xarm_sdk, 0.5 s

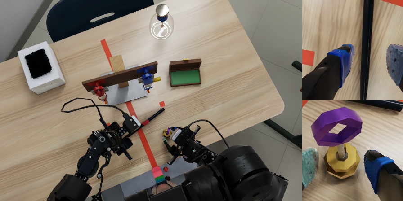R 178 -91 26, 75 38 -54, 46 -89 2, 38. L 225 54 55, 9 -33 -94, -97 -26 0, 29. Camera 76 21 1105, 21 -9 -97, -39 -92 0
right.set_servo_cartesian([177.6, -91.1, 26.4, 177.5, -57.2, 29.5])
right.set_gripper_position(355)
left.set_servo_cartesian([225.1, 54.0, 55.2, -179.8, -20.0, -75.0])
left.set_gripper_position(267)

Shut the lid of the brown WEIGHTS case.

right.set_servo_cartesian([160.9, -100.9, 40.9, 177.8, -57.3, 29.3])
right.set_gripper_position(365)
left.set_servo_cartesian([225.2, 54.0, 55.2, -179.7, -20.0, -75.1])
left.set_gripper_position(280)
